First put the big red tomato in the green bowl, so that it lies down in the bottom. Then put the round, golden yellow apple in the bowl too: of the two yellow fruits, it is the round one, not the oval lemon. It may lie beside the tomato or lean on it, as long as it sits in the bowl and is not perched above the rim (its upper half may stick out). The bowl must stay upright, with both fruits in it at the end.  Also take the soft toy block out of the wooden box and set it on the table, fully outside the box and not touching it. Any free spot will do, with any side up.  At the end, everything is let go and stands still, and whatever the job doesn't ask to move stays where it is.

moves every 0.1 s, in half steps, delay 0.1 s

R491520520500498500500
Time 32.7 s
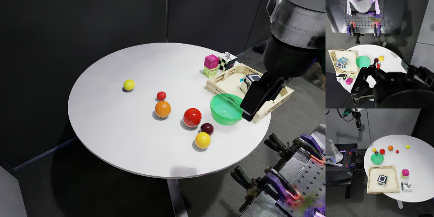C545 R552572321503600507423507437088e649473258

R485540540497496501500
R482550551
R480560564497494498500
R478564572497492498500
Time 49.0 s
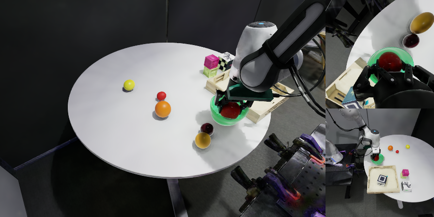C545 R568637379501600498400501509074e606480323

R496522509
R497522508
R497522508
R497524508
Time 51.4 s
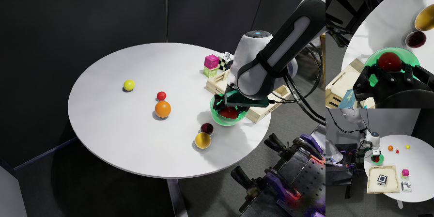C545 R568643380500600500400500509074e604484327

R500496500500500500508
R500496500500500500508
hold
hold
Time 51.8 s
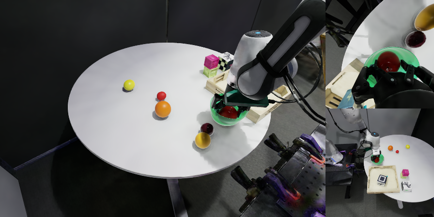C545 R568642381500600500400500509082e604484326

hold
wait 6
R498466496
R496432495
R485408483
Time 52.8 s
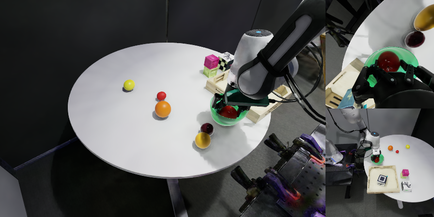C545 R567640381500600500400500509082e605482324

R476396471
R462410452
R451430437
R460456446
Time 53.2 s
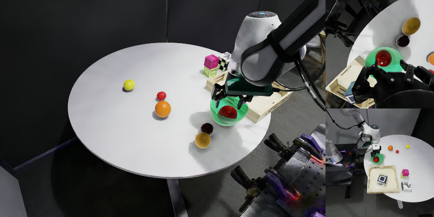C545 R562626377500600501400500509082e609476315

R455480442
R450494442
R447500440
R440510435
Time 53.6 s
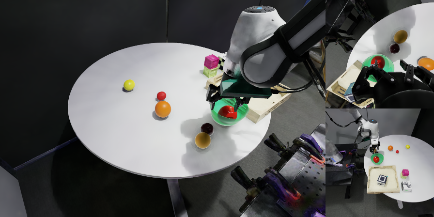C545 R555623368500600501400500509082e609474309

R437518436
R440524442
R455524460
R460528470
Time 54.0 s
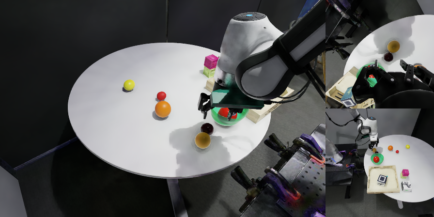C545 R547624358501600500400501509082e607474308

R461530479
R462530481
R461528483
R463526487
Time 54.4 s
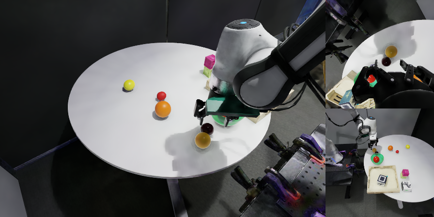C545 R544627353501600500400501509082e604475307

R465522491
R466522494
R467520495
R467522495
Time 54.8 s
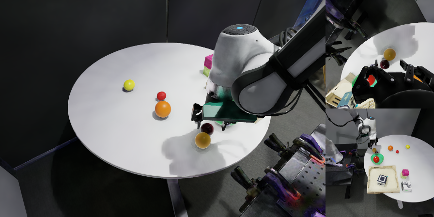C545 R542628351501600500400501509082e603475308

R469520496
R471518500
R474516502
R477514506
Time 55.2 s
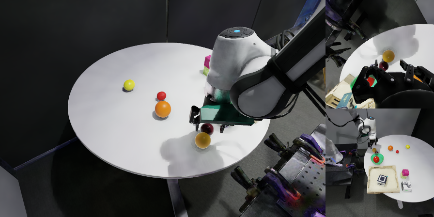C545 R540629350501600500400501509082e602476308

R478514507
R479514505
R482514505
R488510504
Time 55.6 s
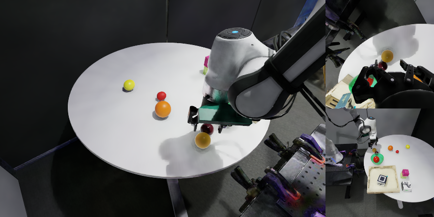C545 R538630350500600500400500509082e600477309

R493506503
hold
hold
R504496501
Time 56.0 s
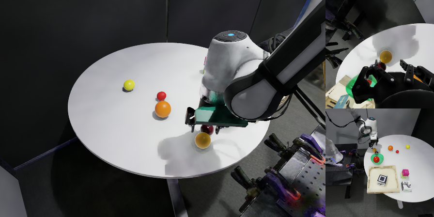C545 R537631351500600500400500509082e599478310

R504496501
R503496499
R504496498
R504496498
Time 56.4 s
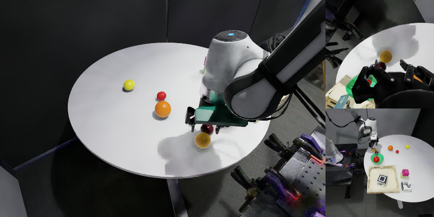C545 R537631351500600500400500509082e599478311

R504496498
R504496498
R504496498
R503512499
R506528499
R504542501
R504552501
R503558502
R502554504
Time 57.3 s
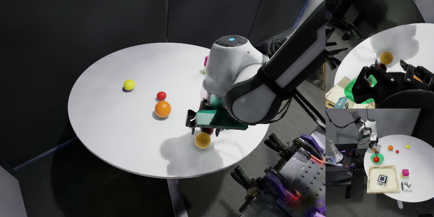C545 R538635350499600500400500509082e597479312

R500544507
R497538508
R494532508
R494532508
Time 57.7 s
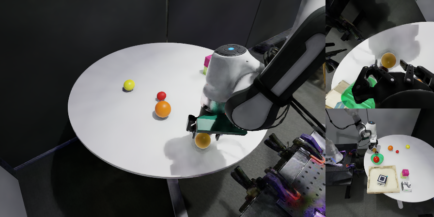C545 R539640350499600499400500509082e595482315

R494528508
R495528507
R495530507
R495530507
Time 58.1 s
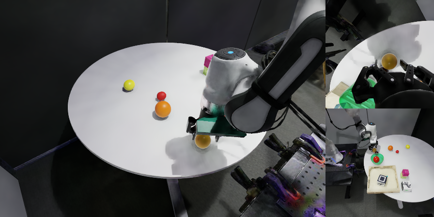C545 R539642350499600499400499509082e593483316

R493526507
R493520507
R493516507
R493514507
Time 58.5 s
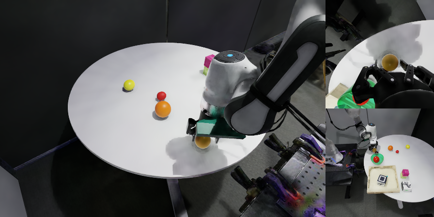C545 R539644350499600499400499509082e592484317

R493514507
R494512505
R495510504
R498506503
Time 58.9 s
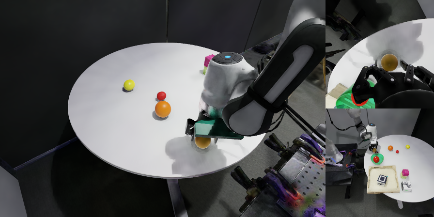C545 R538645350500600500400500509082e591485317

hold
hold
hold
R501496498
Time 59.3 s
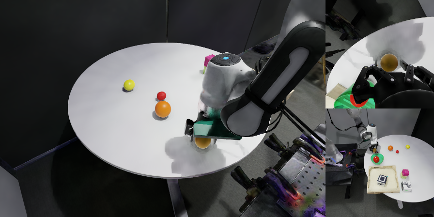C545 R538646351500600500400500509082e590486317

R501496498
R501496498
R501496498
R501496498
R501496498
R501496498
R501496498499500502460
R501496498499500502460
R502496497499500502460
R502498497499500502460
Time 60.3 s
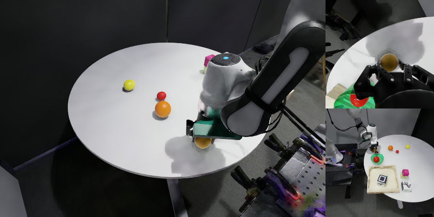C545 R538645351500600500400500509059e590486317

R504498498499500502460
R504500498500500500460
R504500498500500500460
R503500499500500500460
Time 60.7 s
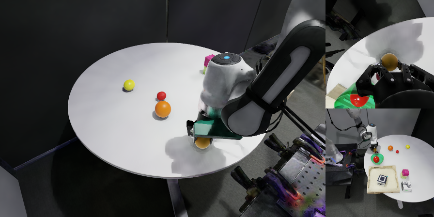C545 R538645351500600500400500510055e591485317

hold
hold
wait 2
R500464500
R502428501
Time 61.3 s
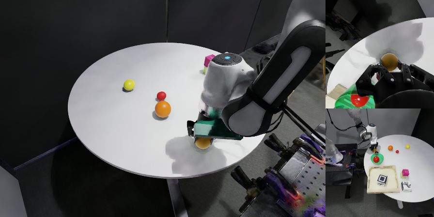C545 R538645351499600500400499510055e592484316

R509396511
R519376518
R538380536
R553392550
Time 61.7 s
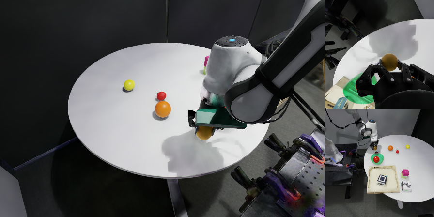C545 R539630355499600501401498510055e600478311

R562422559
R564446563
R559464562
R557478565
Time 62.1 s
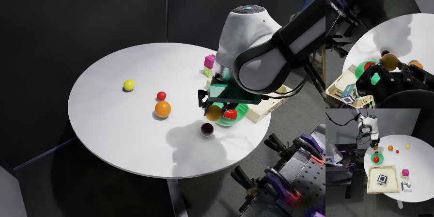C545 R548619365499600502401498510055e609473307

R555484569
R553488572
R549492577
R548498579
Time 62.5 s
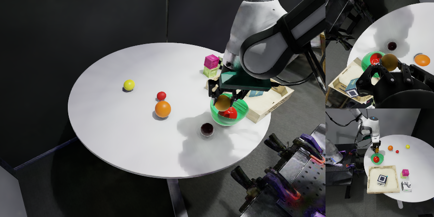C545 R557617376499600502401499510055e612472308

R543502575
R528508558
R521512551494498498490
R515514546494498498490
